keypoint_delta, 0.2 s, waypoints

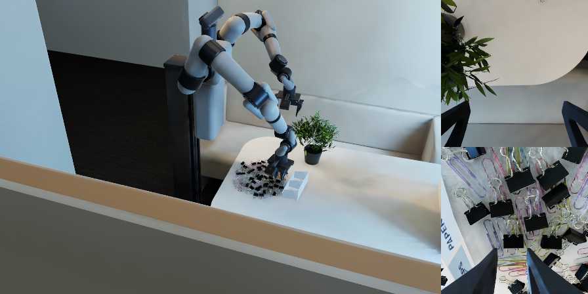R 264 1220 1547, 1 100 0, -81 0 58, 28. L 310 1024 1785, -1 100 3, -95 -2 31, 89. Base. Camera 1248, 0 56 83, 100 0 0

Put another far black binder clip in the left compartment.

R499501499495500501502500495 L500500500 B500500500
